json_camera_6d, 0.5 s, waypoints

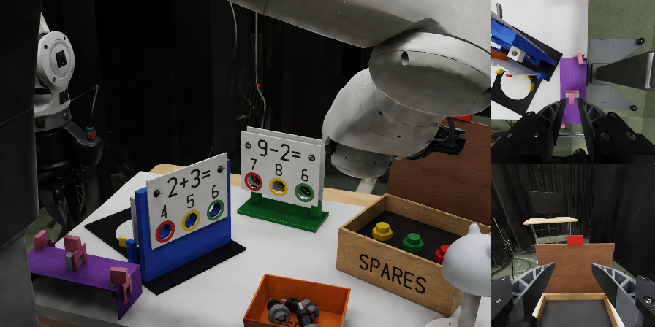R 305 -44 987, 60 -5 80, 78 27 -57, 62. L -272 84 939, 10 91 40, -32 41 -85, 20. Camera 611, 0 -91 -42
{"right": {"position": [0.305, -0.044, 0.987], "rotation": [0.189, -0.961, -0.201, 0.775, 0.272, -0.571], "gripper": 0.062}, "left": {"position": [-0.272, 0.084, 0.939], "rotation": [0.941, 0.038, -0.336, -0.322, 0.408, -0.855], "gripper": 0.020}}

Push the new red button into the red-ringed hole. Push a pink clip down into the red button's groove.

{"right": {"position": [0.255, 0.034, 0.948], "rotation": [0.437, -0.882, 0.174, 0.770, 0.267, -0.579], "gripper": 0.072}, "left": {"position": [-0.272, 0.084, 0.939], "rotation": [0.941, 0.036, -0.335, -0.320, 0.407, -0.855], "gripper": 0.020}}
